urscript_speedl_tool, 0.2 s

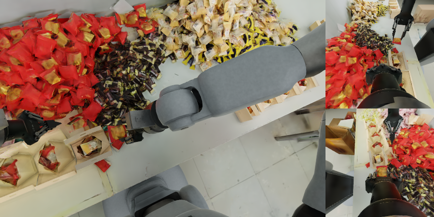R -19 672 53, -46 88 -11, -22 1 98, 46. L -207 670 76, 48 85 22, 41 0 -91, 0. Camera 801, 19 96 20, 98 -19 0

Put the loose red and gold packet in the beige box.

speedl(in_tool([0.191, -0.045, 0.111, 0.27, 0.00, -0.52]), a=5) # right
rq_move(150) # right
speedl(in_tool([0.000, 0.000, 0.000, 0.00, 0.00, 0.00]), a=5) # left
rq_move(255) # left
